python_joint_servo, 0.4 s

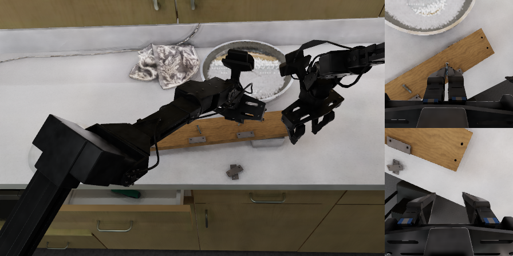R joints -3 31 17 1 42 -25, 398 -318 108, 0 1 -100, 36 -93 -1, 62. L joints -43 62 -42 0 40 -12, 484 -175 100, 35 -34 -87, -55 -83 10, 3. Camera -6 -18 715, 61 -3 -79, -13 -99 -6
right.servo_j([-0.044, 0.540, 0.301, 0.012, 0.736, -0.444])
right.gripper.move(0.062)
left.servo_j([-0.758, 1.088, -0.730, 0.003, 0.692, -0.201])
left.gripper.move(0.003)

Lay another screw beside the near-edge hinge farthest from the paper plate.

right.gripper.move(0.063)
left.servo_j([-0.762, 1.141, -0.811, 0.013, 0.700, -0.220])
left.gripper.move(0.000)
